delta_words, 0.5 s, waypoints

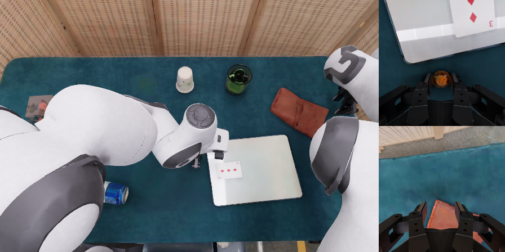R 529 826 422, 0 100 0, -12 0 -99, 45. L 19 871 249, -1 100 0, -11 0 -99, 29. Camera 891, -1 92 38, 100 1 0

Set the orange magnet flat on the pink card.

R right 0 open 1 L up 16 tipaway 0 close 29
